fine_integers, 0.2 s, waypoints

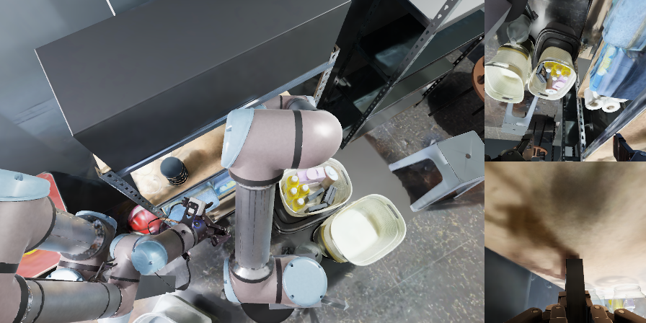R 594 5 54, -9 85 -52, -99 -10 0, 21. L 209 -87 92, 47 -56 -69, 77 64 0, 88. Camera 14 -145 1057, 36 -2 -93, -5 -100 0
59376,471,5377,-16957,15317,9520,2064,20914,-8713,9211,10050,21490,-4295,8758

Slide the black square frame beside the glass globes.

59492,637,4984,-16933,15325,9578,2,20929,-8778,9195,10038,21472,-4311,8741
